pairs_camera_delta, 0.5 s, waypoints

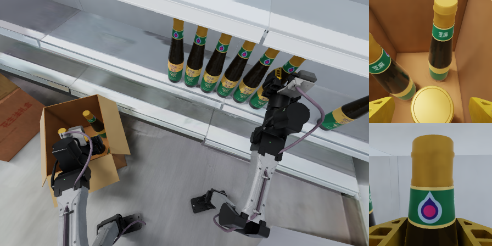R 330 -162 478, 32 -93 16, 95 32 -5, 41. L -432 76 646, -38 -42 82, 91 -30 27, 67. Camera 905, 11 -46 -88

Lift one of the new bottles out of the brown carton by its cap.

R: position x=+44 y=+10 z=-45 rotation rx=+0.1 ry=-0.1 rz=+0.5 grip=-41 | L: position x=-3 y=+1 z=+6 rotation rx=-0.8 ry=+0.4 rz=-0.7 grip=-1
